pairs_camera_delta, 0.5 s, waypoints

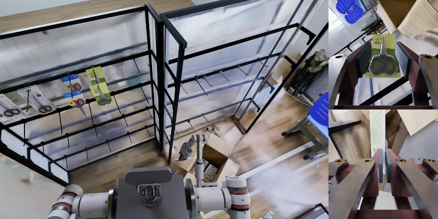R 123 376 1388, -20 62 76, 31 78 -55, 4. L 87 471 1402, 75 -40 53, -48 22 85, 39. Camera 1995, 1 -57 -82

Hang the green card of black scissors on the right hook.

R: position x=-21 y=+5 z=-15 rotation rx=-0.1 ry=-0.3 rz=-0.1 grip=-4 | L: position x=+14 y=-13 z=+10 rotation rx=+0.3 ry=-0.3 rz=+0.1 grip=+1
